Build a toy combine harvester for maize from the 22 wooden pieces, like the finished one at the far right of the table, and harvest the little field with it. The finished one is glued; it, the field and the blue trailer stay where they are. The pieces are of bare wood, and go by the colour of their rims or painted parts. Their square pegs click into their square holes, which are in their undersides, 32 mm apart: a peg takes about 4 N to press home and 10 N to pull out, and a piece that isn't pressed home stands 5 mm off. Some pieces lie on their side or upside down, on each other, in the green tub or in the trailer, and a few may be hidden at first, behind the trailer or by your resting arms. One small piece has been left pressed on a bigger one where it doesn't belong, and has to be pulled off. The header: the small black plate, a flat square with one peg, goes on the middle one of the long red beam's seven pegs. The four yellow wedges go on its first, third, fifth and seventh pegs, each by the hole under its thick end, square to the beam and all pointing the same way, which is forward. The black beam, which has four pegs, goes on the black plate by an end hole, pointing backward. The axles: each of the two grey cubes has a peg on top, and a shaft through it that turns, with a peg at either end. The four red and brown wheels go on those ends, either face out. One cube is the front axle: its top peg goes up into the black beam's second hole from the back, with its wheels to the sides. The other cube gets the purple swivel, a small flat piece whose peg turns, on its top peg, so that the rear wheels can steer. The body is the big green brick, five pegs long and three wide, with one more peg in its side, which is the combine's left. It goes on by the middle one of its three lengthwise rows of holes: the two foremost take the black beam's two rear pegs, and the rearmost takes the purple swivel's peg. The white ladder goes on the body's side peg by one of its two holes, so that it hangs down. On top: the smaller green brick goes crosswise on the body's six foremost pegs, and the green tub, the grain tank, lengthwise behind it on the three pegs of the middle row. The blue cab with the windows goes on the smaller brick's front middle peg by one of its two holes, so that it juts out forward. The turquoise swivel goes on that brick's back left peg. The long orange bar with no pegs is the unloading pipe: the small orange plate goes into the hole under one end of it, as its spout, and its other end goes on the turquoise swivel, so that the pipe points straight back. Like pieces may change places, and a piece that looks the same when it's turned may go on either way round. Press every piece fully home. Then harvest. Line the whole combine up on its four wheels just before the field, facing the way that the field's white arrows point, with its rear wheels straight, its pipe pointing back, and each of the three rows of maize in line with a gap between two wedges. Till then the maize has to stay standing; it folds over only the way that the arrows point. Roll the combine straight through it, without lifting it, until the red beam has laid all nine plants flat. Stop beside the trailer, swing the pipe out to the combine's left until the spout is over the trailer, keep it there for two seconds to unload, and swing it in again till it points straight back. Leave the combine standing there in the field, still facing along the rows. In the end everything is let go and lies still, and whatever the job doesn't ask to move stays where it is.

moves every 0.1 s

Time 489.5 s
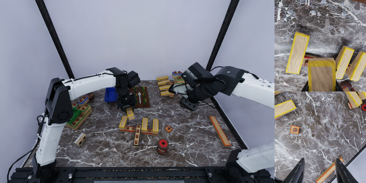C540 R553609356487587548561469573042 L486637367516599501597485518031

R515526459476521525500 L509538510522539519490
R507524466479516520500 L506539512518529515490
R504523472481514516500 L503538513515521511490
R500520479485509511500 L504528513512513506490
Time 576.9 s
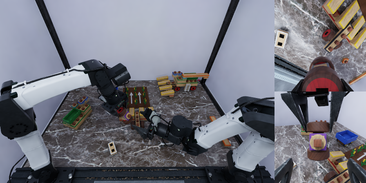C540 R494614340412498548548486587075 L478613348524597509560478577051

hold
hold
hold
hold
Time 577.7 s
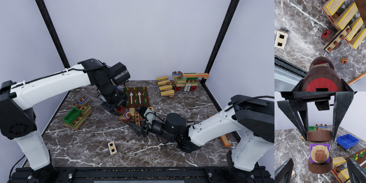C540 R487612342413496548548486586075 L477612348524597510560477577051

R475512513499500495500 L501503500
R482511511499499496500 L501503500
R491510507499499496500 L501503500
R496510504499499496500 L501503500
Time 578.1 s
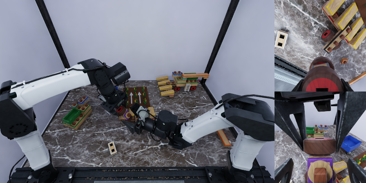C540 R482612346413497549549486586075 L477612348524597510560477577051

R498510501499499496500 L501503500
R499510500499499497500 L501502500
R499508500 L501502500
R499508500
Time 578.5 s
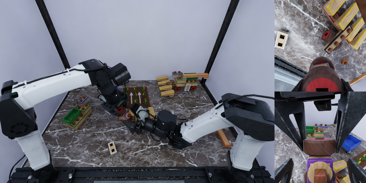C540 R482613346413498549549486586075 L477613348523597510560478577051

R499507500
R499506501
R500504501
hold
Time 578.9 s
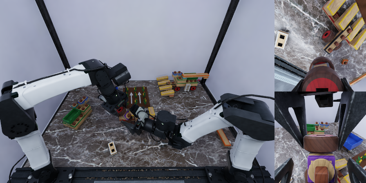C540 R482615346412500548548486587075 L477613348523597510560478577051

hold
hold
hold
R500500500500500500460
R500500500500500500460
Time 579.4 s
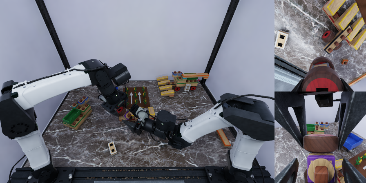C540 R482615346412500548548486587049 L477613348523597510560478577051

R500500500500500500460
R500500500500500500463
R500500500500500500469
R500500500500500500470
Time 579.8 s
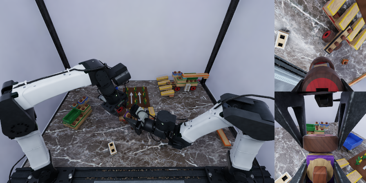C540 R482615346412500548548486587031 L477613348523597509560478577051

R500500500500500500470
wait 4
L500500500500500499514
L500500500500500499514
L500500500500500499513
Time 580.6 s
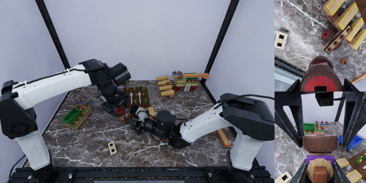C540 R482616346412501548548486587031 L478613349524597510560477577063

hold
R500497500 L498500499
R500496500 L497501499
R500496500 L494486497
R500496500 L490471496
R500496500 L473462503504509502500
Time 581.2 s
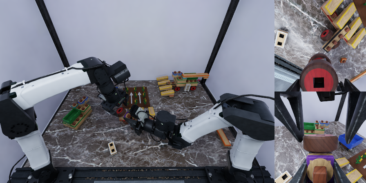C540 R482616346412501548548485587031 L478609349525596511560476576063

R500496500 L457461512508517503500
R484502500501497493490 L437479519513526507500
R467507501502494484490 L426487522517533509500
R448516501501488472490 L424495517520539511500
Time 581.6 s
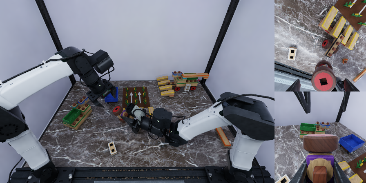C540 R476613347411504546545482587031 L460602355524596517574471561063

R439532498500484462490 L428500515521543513500
R445549492497480453490 L433505514522545515500
R455562485495477448490 L436508514522545517500
R476565476493474445490 L438512509522545520500
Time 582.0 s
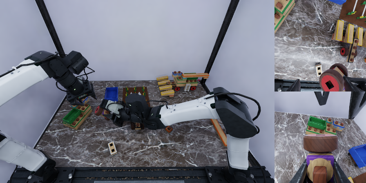C540 R455615349410531531522469593031 L438604358520595525593473526063

R492562468491473445490 L439513506522545521500
R514555459488471447490 L447520503520541521500
R529550453485470448490 L454525503518537520500
R544558450482471451490 L469526504514530517500
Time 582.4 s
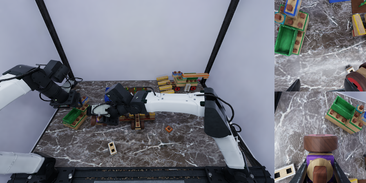C540 R450621343425566508486473595031 L420611355514593533599489490063

R552566449481473455490 L478523506511524514500
R550570456483480463490 L488511510509516509500
R542564465486486472490 L494504510507510506500
R528543473490491483490 L497499510505505503500
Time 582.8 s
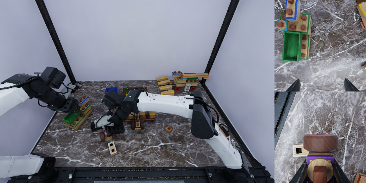C540 R459636334447584488465491593031 L416616356512592536597497475063

R518527478493494490490 L498499507504503502500
R513522479494496493490 L498500505502501502500
R511520479495497494490 L498500505
R509516481496498495490 L498500504
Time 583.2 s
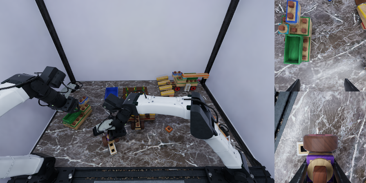C540 R461642331452586484462496592031 L416615357512591539596499472063

R507510484496498496490 L498501503
R506505487497498497490 L499501502
R506504489497499497490
R507504490497499497490
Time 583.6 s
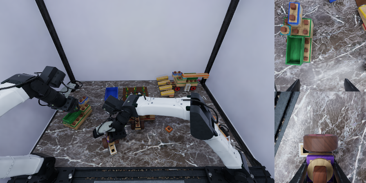C540 R461643330453587484461496592031 L416615357511591540596500473063

R507504489497499497490
R507504490497499497490
R506503492497499497490
R504499495
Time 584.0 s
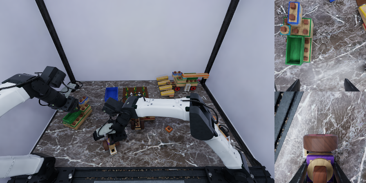C540 R462645328454587482460498592031 L416615358511591539596500473063

R504498498
R503498499
R502497500
R501497501
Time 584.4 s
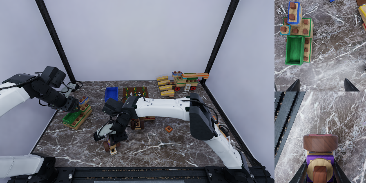C540 R463645327456588480459500591031 L416615358511591539596500473063

R500497501
R499496501
R498496501
R498496502
R498496502
R498496501
R498496501
R498496502
R498497501
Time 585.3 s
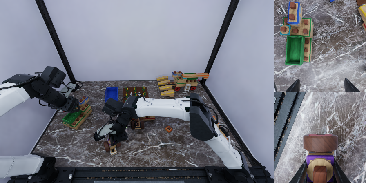C540 R463645327457588480460501592031 L416615358511591539596500473063

R498497501
hold
hold
hold
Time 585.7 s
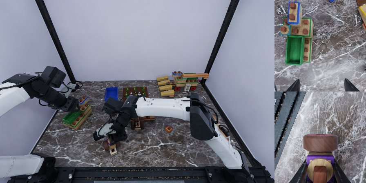C540 R463644327456587480460500592031 L416615358511591539596500473063

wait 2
R500503500
R499506498
R498507498
R498509498501499499490
R498511498
R498513498
R498516498
R498519498
R499519498
R500523497
R502526497
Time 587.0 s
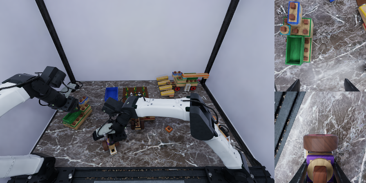C540 R462644327454587481460499592031 L416615358511591539596500473063

R502525497
R502523497
R502520497
R502520497
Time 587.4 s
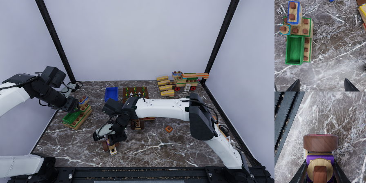C540 R462645327454587481460499592031 L416615357511591539596500473063

R503521497500499497490
R503521497500499497490
R503519497500499497490
R501514499
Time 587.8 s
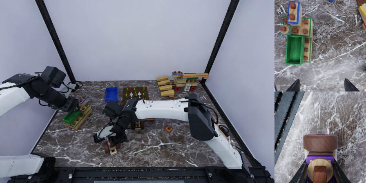C540 R462648326455587480460500591031 L416615357511591539596500473063

R500510500
R500509501
R501507501
R502505501
